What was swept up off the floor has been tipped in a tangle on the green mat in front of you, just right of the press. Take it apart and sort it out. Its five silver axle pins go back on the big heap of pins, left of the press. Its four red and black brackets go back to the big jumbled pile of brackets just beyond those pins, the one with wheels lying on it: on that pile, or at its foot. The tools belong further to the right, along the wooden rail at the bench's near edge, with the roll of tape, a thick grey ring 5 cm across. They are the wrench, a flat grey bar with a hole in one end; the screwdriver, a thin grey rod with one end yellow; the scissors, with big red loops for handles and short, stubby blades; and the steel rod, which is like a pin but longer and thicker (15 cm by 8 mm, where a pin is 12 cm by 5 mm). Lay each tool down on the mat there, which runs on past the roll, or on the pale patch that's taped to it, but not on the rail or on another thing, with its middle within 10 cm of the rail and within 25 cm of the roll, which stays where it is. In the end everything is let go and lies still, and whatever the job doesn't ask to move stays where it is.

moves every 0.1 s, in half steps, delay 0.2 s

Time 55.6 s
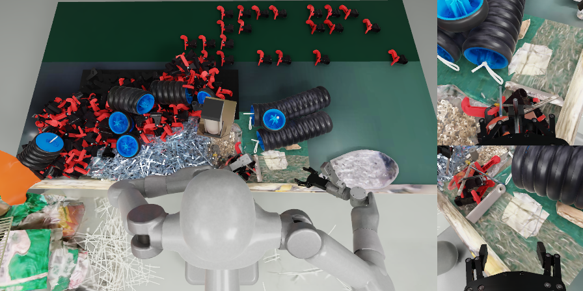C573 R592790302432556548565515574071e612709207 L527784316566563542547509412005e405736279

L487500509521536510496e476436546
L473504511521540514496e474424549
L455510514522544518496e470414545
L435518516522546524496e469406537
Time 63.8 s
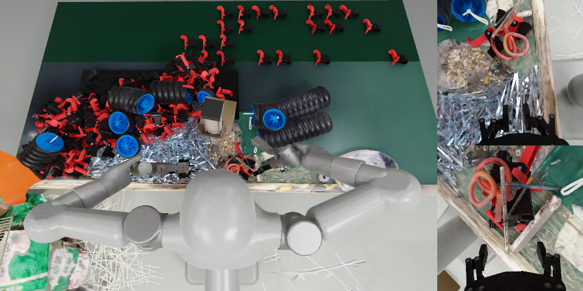C573 R541791308465594501568524569071e616677273 L463782308572568514505515401020e370690254

hold
hold
hold
hold
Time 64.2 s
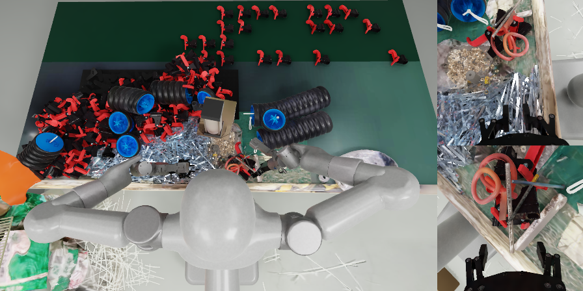C573 R540792307466594501568524570070e615677275 L463782308572568514505515401020e370690254

R498506500500500500491
R496514500500500500491
R496516500500500500485
R496516500500500500490
R496516502500500500486
R496516502500500500490
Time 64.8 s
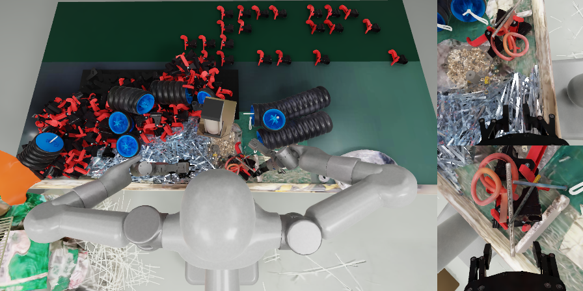C573 R539794307465594501568524570055e614678276 L463782308572568514505515401020e370690254

R496516500500500500486
R496516500500500500490
R496516500500500498486
R496516502500500498490
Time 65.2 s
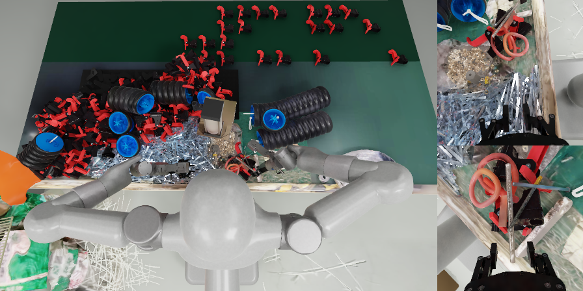C573 R538797307465594501567524570038e612679279 L463782308572568514505515401020e370690254

R492520501500500500493
R492526501
R494520499
R498508500498500500472
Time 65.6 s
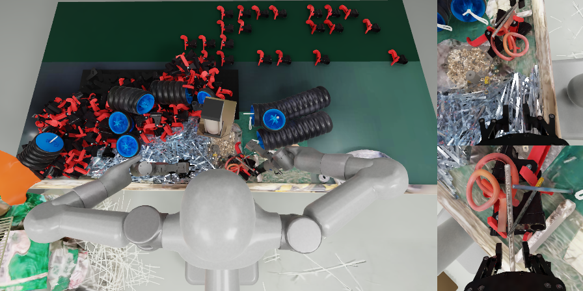C573 R537801307466594501568524570028e611681282 L463782308572568514505515401020e370690254

R500502502500500500472
R500500502500500500484
R500500500500500500493
R500500500500500500493
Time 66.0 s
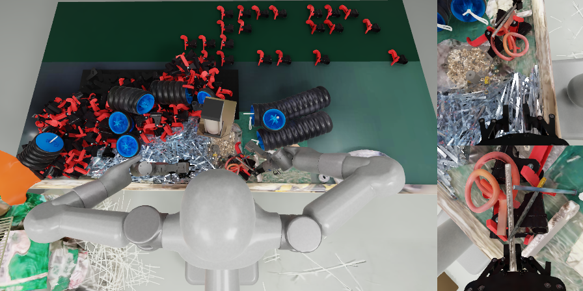C573 R537802307466594500568524569007e610682282 L463782308572568514505515401020e370690254

R500500500500500500493
R499492494
R501482486
R501480488
R501478494
R502474498
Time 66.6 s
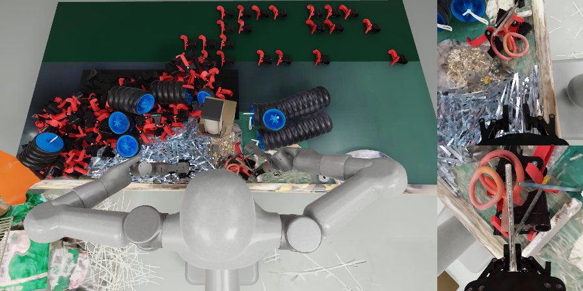C573 R536799305466594500567525570007e612681280 L463782308572568514505515401020e370690254

R500470500
R500470500
R500470500
R502478500
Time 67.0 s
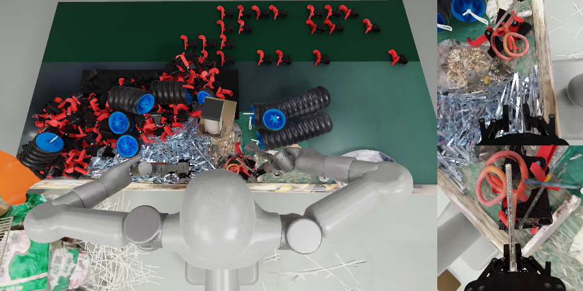C573 R536793304466594500567525570007e614679277 L463782308572568514505515401020e370690254

R502490502
hold
hold
hold
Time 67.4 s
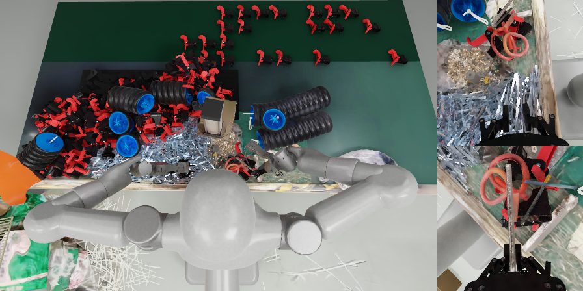C573 R537791304466594500568525569007e615678275 L463782308572568514505515401020e370690254

R502500504e500498500
R507500511504498500493e502496498
R514498523510498499493e503494492
R523496534514498499493e505490487
R528492544516496498493e506488483
R535488553520496498493e508486479
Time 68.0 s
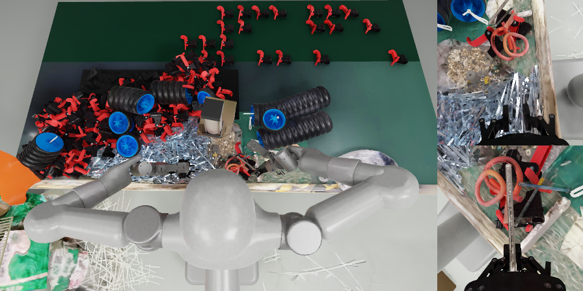C573 R539791308466594505566520572008e615677274 L463782308572568514505515401020e370690254

R542484558524494498493e510484475
R546482560526492498493e511484471
R550478562526490498493e511486469
R552474559526488496493e511486467
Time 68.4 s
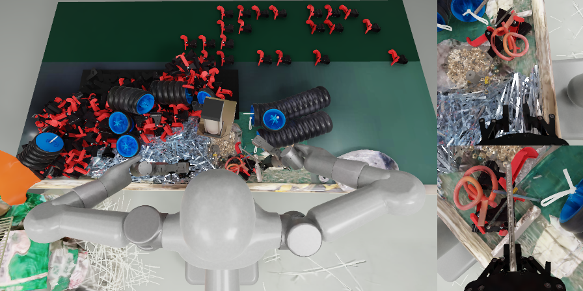C573 R548788320467592520561505579008e617674268 L463782308572568514505515401020e370690254

R554472559528486495493e513488463
R555472553528482495493e512492461
R556472543526480494493e512494459
R554472537525478492493e512498457
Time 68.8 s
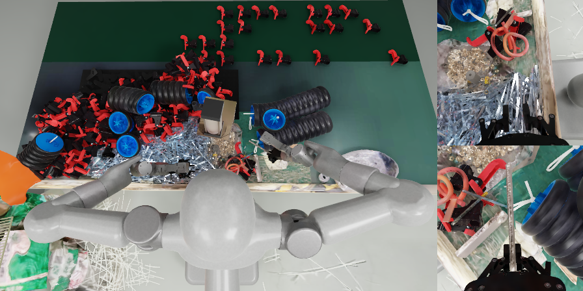C573 R558784329467589532552489585008e619672262 L463782308572568514505515401020e370690254

R551476529523476490493e512502457
R550482519521474488493e510508459
R549488509519470486493e510512459
R546494502515468485493e508516461
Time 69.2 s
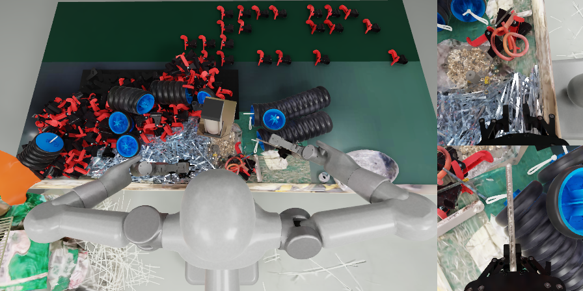C573 R568780334467586539532471590007e621672254 L463782308572568514505515401020e370690254

R544500498510468483493e509520465
R543508492508468483493e507524469
R541518484506466481493e505526471
R540522480504466478493e506530475
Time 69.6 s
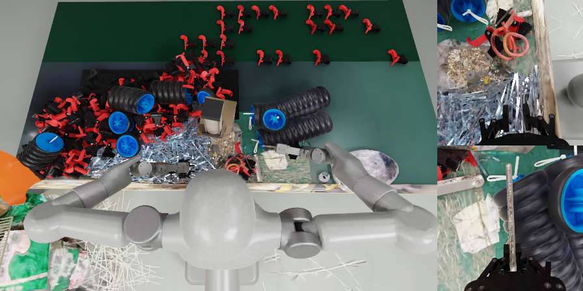C573 R577782331468587537504462592007e623676247 L463782308572568514505515401020e370690254

R540526478502466478493e504532480
R540528482500466476493e502532484
R543530484500468474493e501532490
R540532480498468476493e501532492
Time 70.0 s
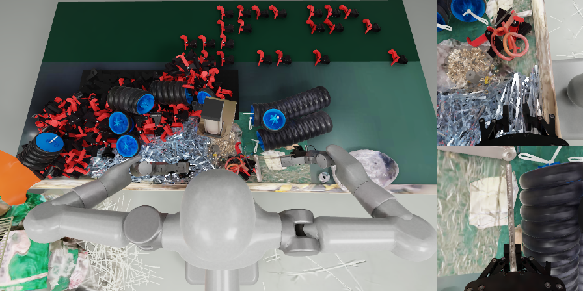C573 R588789325477593529468465588007e624683242 L463782308572568514505515401020e370690254

R541530484496468474493e500532496
R544524494497470472493e500532500
R540524496496472474493e498528504
R542524494494476474493e499526506
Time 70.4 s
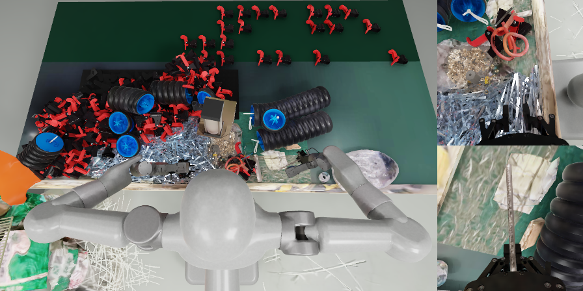C573 R597796320491597521442478578007e624689242 L463782308572568514505515401020e370690254

R539512508498478476493e499522508
R535508509498478478493e499518506
R533508505498482480493e499516506
R529506505498486482493e499512506
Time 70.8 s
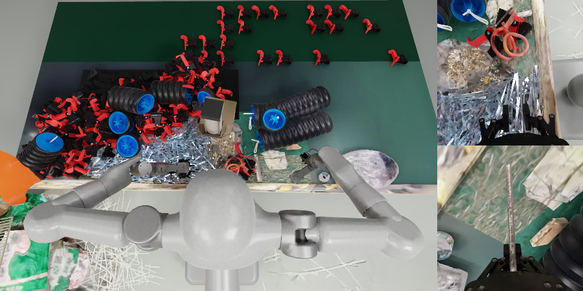C573 R604800320503598517428490568007e624693243 L463782308572568514505515401020e370690254

R522506504497488486493e499510506
R517502506499492490493e499508506
R511498507499496494493e500504502
R506500501e500502502
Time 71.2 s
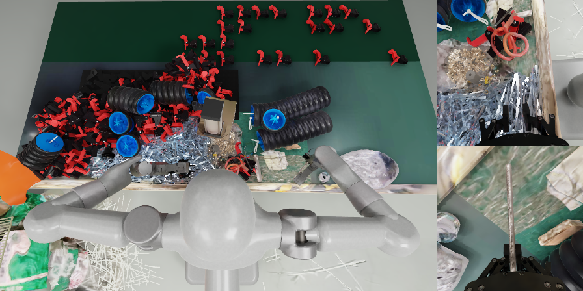C573 R609801321512598517421499562008e623695244 L463782308572568514505515401020e370690254

R504500502
hold
hold
hold
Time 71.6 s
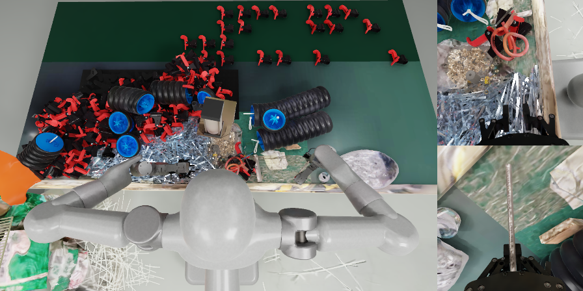C573 R609801321513598516421500561008e623696244 L463782308572568514505515401020e370690254

hold
R502512500
R500524500
R496530498
R498532496
R498528496
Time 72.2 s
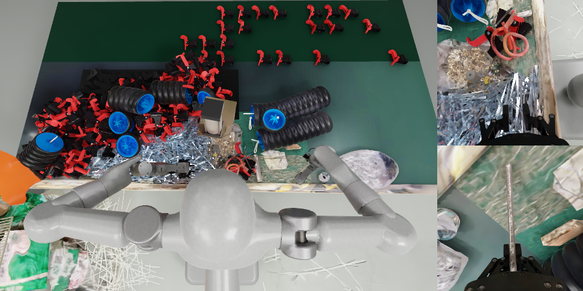C573 R610804321513598517421500561008e623698245 L463782308572568514505515401020e370690254

R495530494
R493536491
R491538489
R493536491
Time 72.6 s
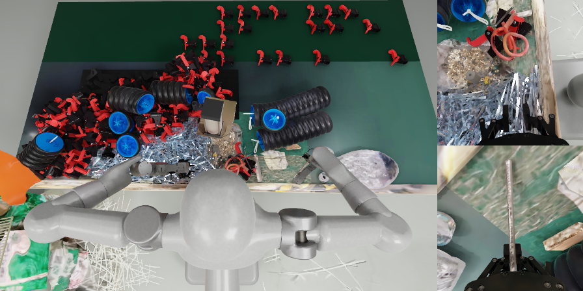C573 R610809322514597518421500561008e622701246 L463782308572568514505515401020e370690254

R493532491
R493532489
R495532492
R495532490
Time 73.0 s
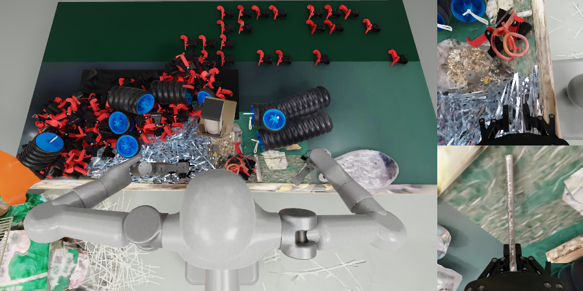C573 R610815322513598517421500561008e621706247 L463782308572568514505515401020e370690254

R493530491
R495520492498500500517
R495510492498500500517
R498504496500500500513
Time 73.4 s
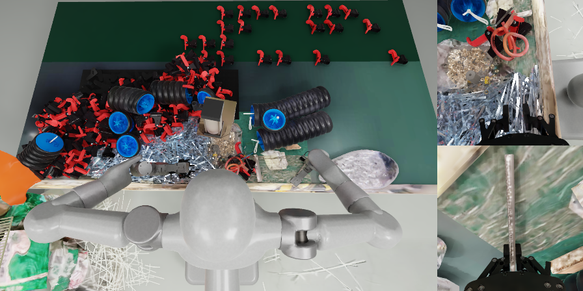C573 R610819322513598517421500561015e620708247 L463782308572568514505515401020e370690254

hold
hold
hold
hold
